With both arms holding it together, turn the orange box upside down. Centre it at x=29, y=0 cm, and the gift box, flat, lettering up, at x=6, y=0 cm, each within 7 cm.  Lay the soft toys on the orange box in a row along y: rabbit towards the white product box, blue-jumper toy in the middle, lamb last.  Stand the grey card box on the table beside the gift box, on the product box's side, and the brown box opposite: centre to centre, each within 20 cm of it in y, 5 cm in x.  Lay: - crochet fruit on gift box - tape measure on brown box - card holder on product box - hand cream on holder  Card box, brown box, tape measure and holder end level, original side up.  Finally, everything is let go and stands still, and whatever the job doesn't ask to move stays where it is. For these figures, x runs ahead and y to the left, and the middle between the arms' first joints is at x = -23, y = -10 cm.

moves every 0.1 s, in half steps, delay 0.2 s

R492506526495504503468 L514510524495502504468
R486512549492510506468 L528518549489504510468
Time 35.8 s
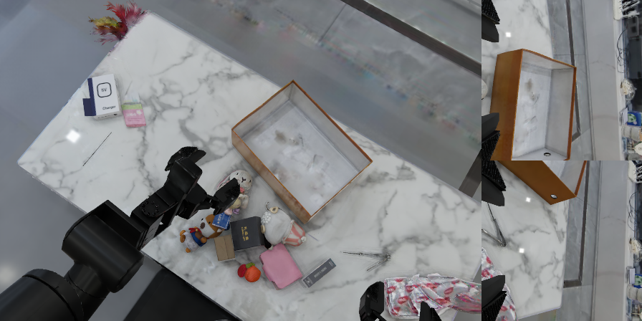C573 R579730254532559574591502459082e517681137 L487728319553556563575502434082e404681214

R477506573493510508472 L540510565489504510471e529536617
R478512570491510509485e529536579 L541508569491504509482e530528621
R480508574493510508500e531530580 L537512569490506511494
R492506544495506503500 L526504545494504507500
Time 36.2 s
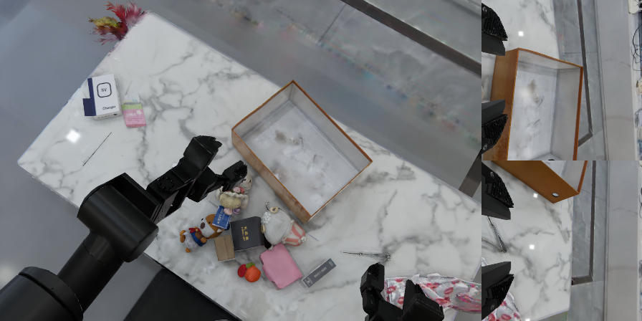C573 R577733263534566567588504452053e517686148 L491733328550565557574502433054e409686228

R483506548494506505500 L529502544494504505500
R484514554489510505500e540516565 L532518549489504510500
R481508573492508506500 L538512566489504510500
R494508543493504503500 L528506544494504505500e525490572
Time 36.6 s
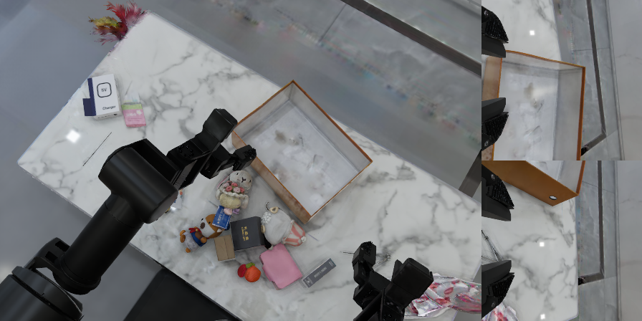C573 R573736273536571560584504446051e522690161 L497736337547572551572502431051e416689245

R490508545493506503500 L527506543494504507500e523482571
R485514553489510505500e547500562 L528518551490504511500
R481512568490510507500 L538512566489504510500
R494508543493506503500 L528504544494502505500
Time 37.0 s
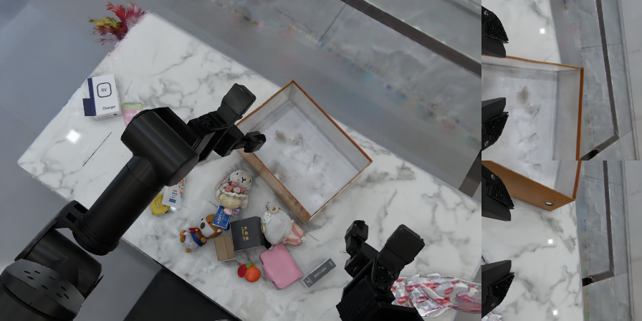C573 R570738283536577553580504440051e529692173 L502740347543579544570502429051e423686261

R486510546494506505500 L523506544493502508500
R485516558489512505500e548484568 L528518551490504511500
R481514568489510505500 L534512563490504511500
R487514561489508505500 L528506551493504508500e547446566
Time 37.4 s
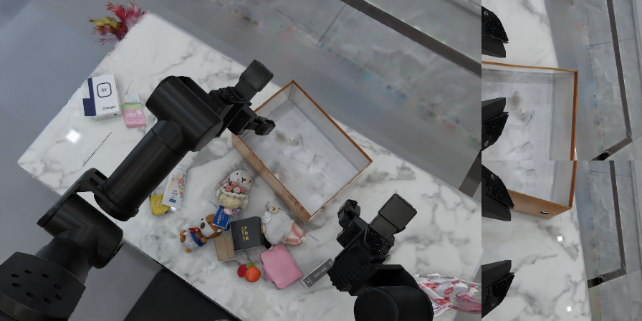C573 R567741293536581546576504435051e536690186 L507743357539584537569500427051e433681275

R484512554490508507500e539472568 L521500534495502504500e531458547
R490508545492506502500 L512502525495502504500
R496508533493504499500 L509504520
R490506527495504503500 L510500515499502503500
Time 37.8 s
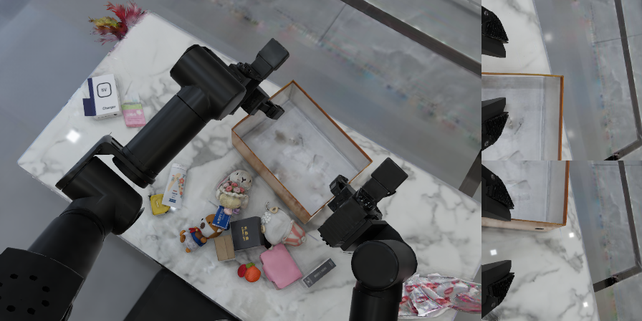C573 R564744305534586537571503429051e544686200 L512745365535588531567499426051e442672287

R496504524496504502500 L507500506
R498502519 L506498504
R496502515496502502500
R494502516e520482524
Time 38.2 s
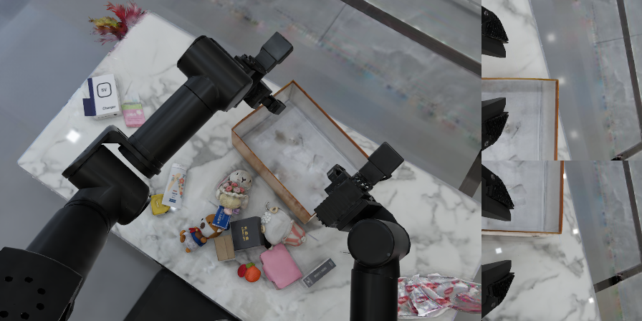C573 R563745310534588534568501427051e547682207 L513746368534589530566500425051e445668290

R499500516497502499500
R502502513
R496502511498502501500
R498500505e518488509
